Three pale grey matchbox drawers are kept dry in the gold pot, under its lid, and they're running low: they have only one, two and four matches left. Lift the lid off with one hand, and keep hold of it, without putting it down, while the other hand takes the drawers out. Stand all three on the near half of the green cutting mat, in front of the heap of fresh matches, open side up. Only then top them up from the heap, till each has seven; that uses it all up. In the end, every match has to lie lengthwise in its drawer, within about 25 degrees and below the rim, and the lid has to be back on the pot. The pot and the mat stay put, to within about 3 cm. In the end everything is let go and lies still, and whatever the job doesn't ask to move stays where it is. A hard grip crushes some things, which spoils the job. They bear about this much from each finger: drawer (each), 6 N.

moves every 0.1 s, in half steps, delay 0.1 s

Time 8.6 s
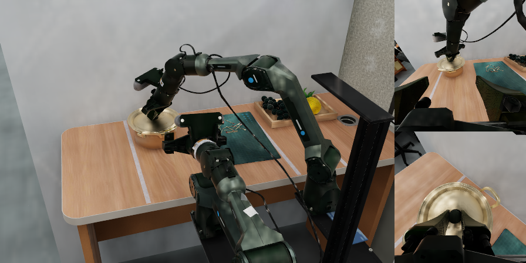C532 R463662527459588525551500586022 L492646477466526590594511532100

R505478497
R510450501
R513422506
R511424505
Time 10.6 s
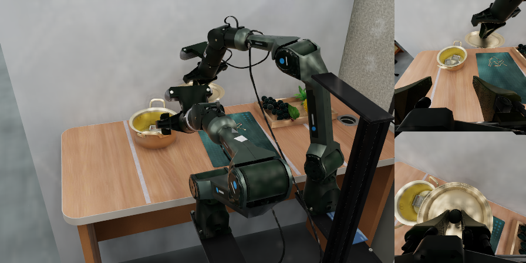C532 R501646544470589533576502565022 L488642485468558575594509533084

R572480531506518502490 L483504530475496486485
R586480535506522502490 L481504538471494485485
R566482530506518502490 L485504529478496489485
R569482528506518502490 L483508530478494489485
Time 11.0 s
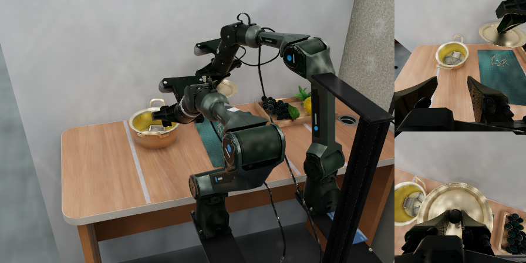C532 R512644549473589537582502557022 L485642490471569566594507534060

R576482526504518499490 L479510536477494487485
R588482528504522499490 L475510545473494486485
R571484523504516499490 L482508534478496489485
R574486519504518499490 L482512534479494488485
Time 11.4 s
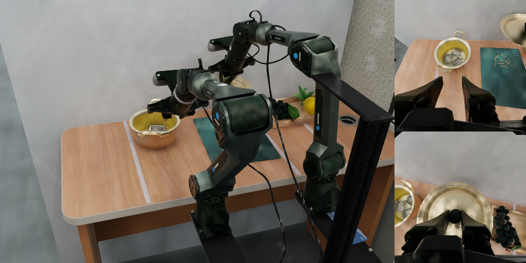C532 R523643553476589540587501549022 L482643496474579556593506536037

R580486517502518499490 L478518539475494486486
R592484519502522499490 L473518549473492484492
R573484515502516499490 L479516536479494486500
R574486511502518499490 L479518536479494486500
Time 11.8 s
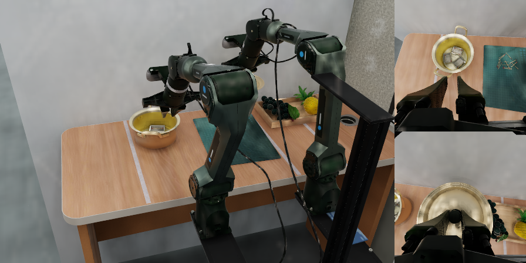C532 R535642556481589542592501539022 L478646504478587544593505537021

R581488509502518499490 L478522541475494485500
R593488510501522498490 L473524550472494483500
R572488509501516498490 L479520536479494488500
R573488507501516498490 L480518532479494486500
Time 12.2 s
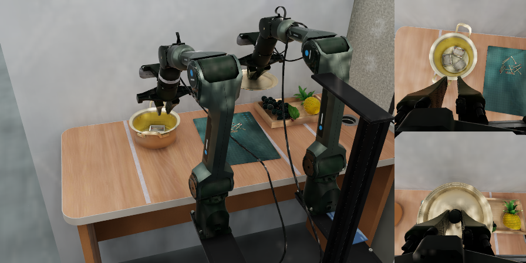C532 R547640558485588544596502529022 L474649511483593533592503539021

R580488503501518498490 L480520534477494485500
R593488504501522498490 L476520541476494483500
R573490500501516498490 L483518528481496486500
R571488500501516498490 L492512512488496490500
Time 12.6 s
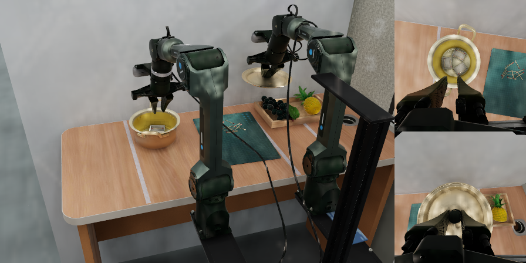C532 R559639559490588546598501519022 L469651518489597522591501542021

R577488500501518498490 L500506500493498494500
R584488499501518498490 L502504499
R571488498501516498490 L502502499
R559490496501512498490 L502504499
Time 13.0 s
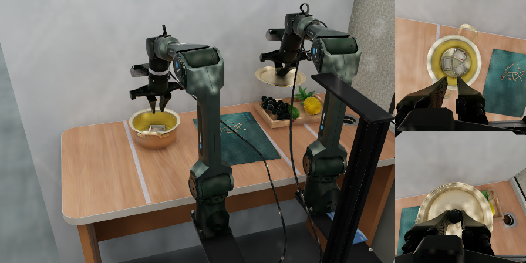C532 R571638560495588546600501509022 L469652519491598519591500542021

R551490496501510498490 L501504498
R545490496500510500490 L501504498
R538490497500508500490
R532488499502508501490
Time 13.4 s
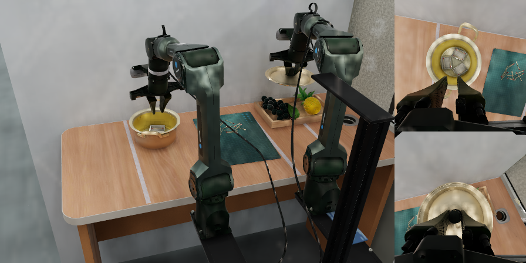C532 R578638560498589546600501503022 L469652519492598518590500543021

R527486500502506499490
R525486501
R523486500502504499490
R525486501502506499490
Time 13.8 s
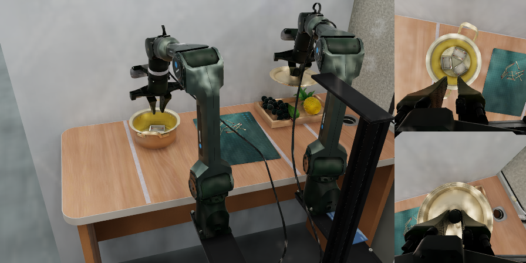C532 R582638560499589546600501500022 L469652519492598518590500543021

R521486500
R516486501
R511488499
R508488500
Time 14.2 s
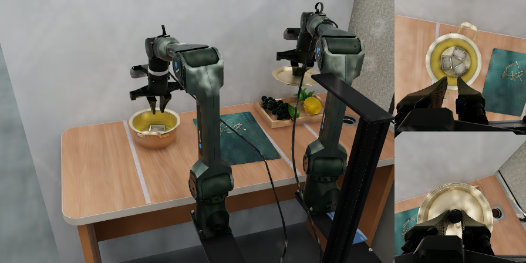C532 R584638560500589546600501498022 L469652519492598518590500543021

R508488500
R508488500
R506490500
R504492499
R502494499
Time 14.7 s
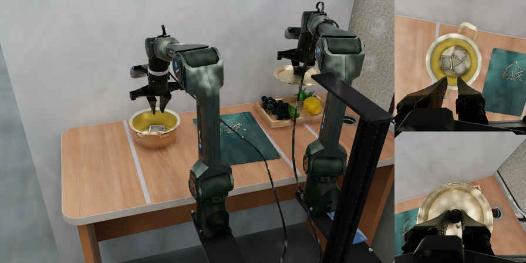C532 R585637560501589546600501497022 L469652519492598518590500543021

R502496501
hold
hold
hold
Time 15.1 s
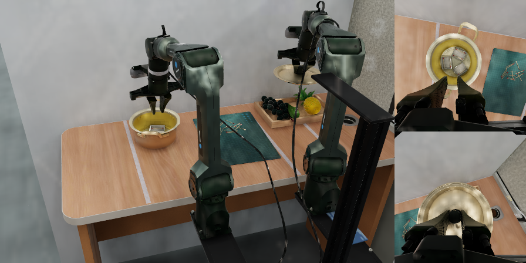C532 R585637560501588547600501497022 L469652519492598518590500543021

hold
L487512515498496506500
L473522528495494509500
L462544537490490512500
L459554540488490513500
L464556537488492513500
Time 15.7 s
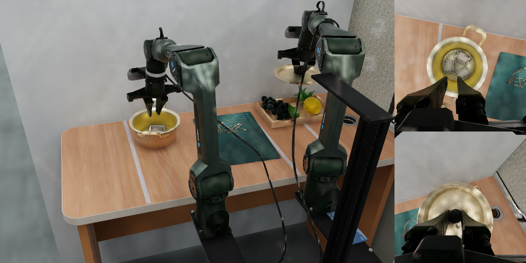C532 R585637560501588547600501497022 L465658522489599513589504546021

L473542530490494512500
L485536516492496506500
L493532508493498502500
L499532502494500500500
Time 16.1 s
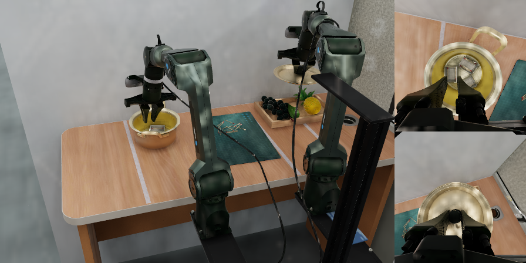C532 R585637560501588547600501497022 L461666526485599505587511548021

L500528500494500500500
L499522502
L499520502496500501500
L499518502
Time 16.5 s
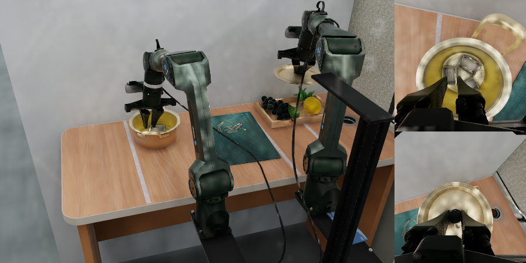C532 R585637560501588547600501497022 L461671525486599501587511548021

L499516502496500501500
L499516502
L499512502498500501500
L499506502
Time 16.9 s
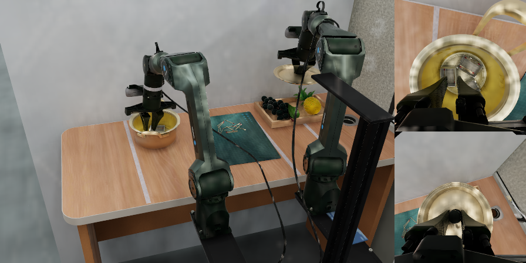C532 R585637560501588547600501497022 L461674525487599499587512547021

hold
hold
hold
hold
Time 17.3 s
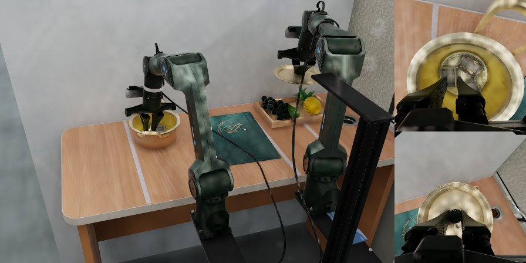C532 R585637560501588547600501497022 L461674525487599498587512547021

hold
hold
hold
hold
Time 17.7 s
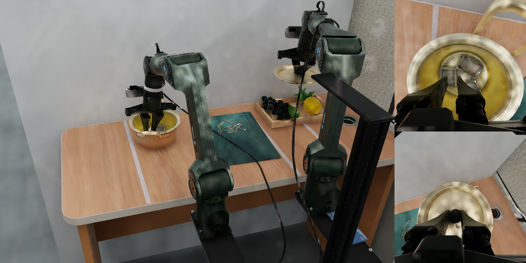C532 R585637560501588547600501497022 L461674525487599498587513547021

hold
L505518497495500496500
L507532496491500495500
L508532494491500495500
L508524494493500496500
L506514493
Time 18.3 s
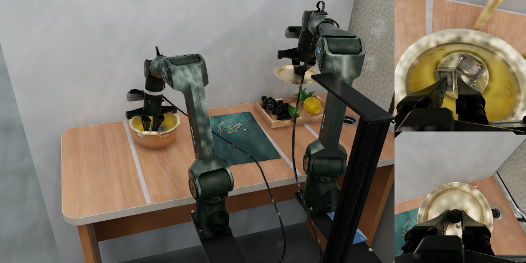C532 R585637560501588547600501497022 L461678525488599495587513547021

L504508495
L504506495
L504506495
L504506495
L504506495499500498485
L504506495499500498485
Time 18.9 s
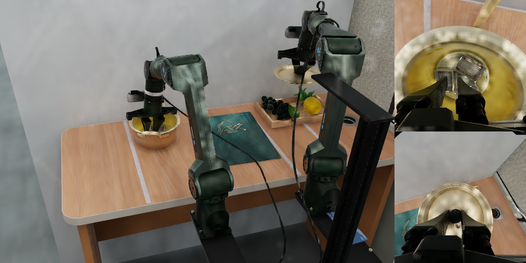C532 R585637560501588547600501497022 L461679525488599495588513547016

L504506495499500498495
L502506494
L501504496
L501504496
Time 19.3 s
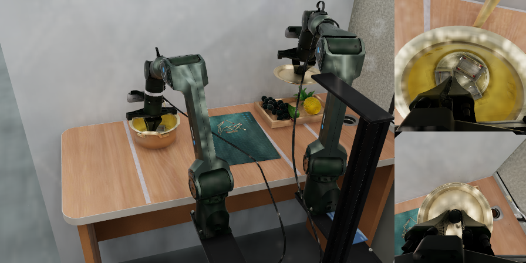C532 R585637560501588547600501497022 L461679525488599495588513547001

L503504497498500499505
L503504497498500499505
L501504496
L501494496
L501486496
L501468498
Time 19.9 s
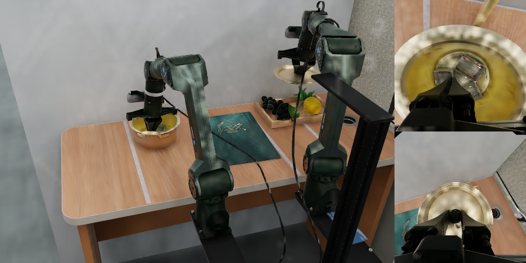C532 R585637560501588547600501497022 L461679525488599495588513547002

L501452498
L499454502
L496460507
L495468509505500504500
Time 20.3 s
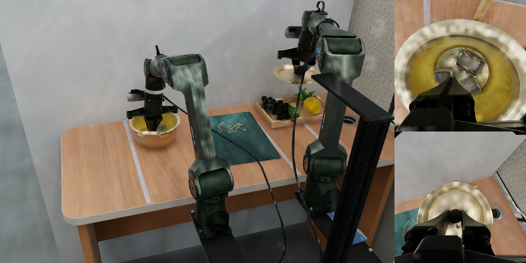C532 R585637560501588547600501497022 L462677523490599492588513546002

L495472511505500504500
L495478509
L496486505
L499494502
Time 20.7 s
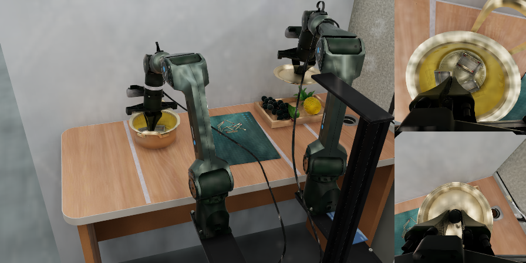C532 R585637560501588547600501497022 L462674525489599494587513547002

hold
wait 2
L499486502504502501500
L498472501507504504500
L499434502516504509500
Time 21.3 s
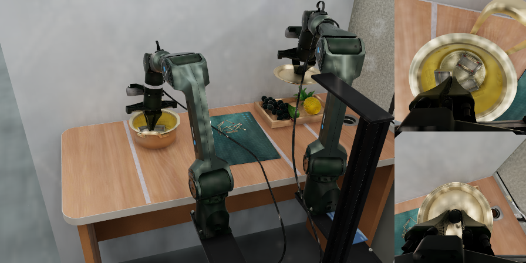C532 R585637560501588547600501497022 L462672525488599495587513547002

L500404500523506513500
L537404496523508513500
L569418493520510510500
L589460495512508503500
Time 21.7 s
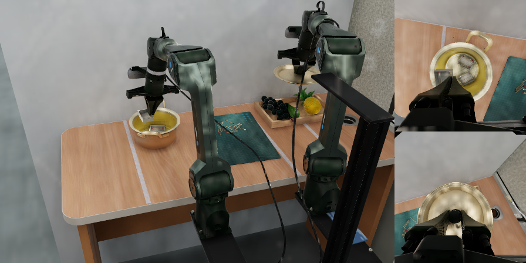C532 R585637560501588547600501497022 L464656525482598508588512545002

L590494497504506499500
L586514498501504496500
L559516498
L558514500501502498500
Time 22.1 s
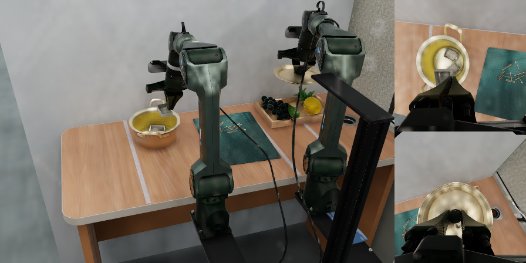C532 R585637560501588547600501497022 L480653524483598511591511541002

L566514501501502496500
L582514499499502496500
L561512499
L563514498499502496500
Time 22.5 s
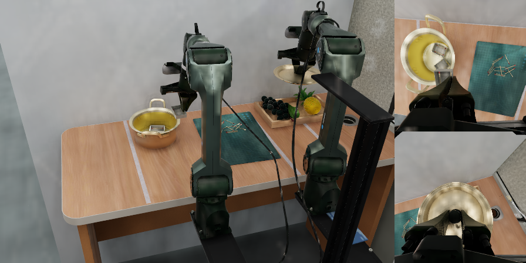C532 R585637560501588547600501497022 L491654524485598512592510538002

L571514493
L584516491497502495500
L562514493
L562514493497502497500
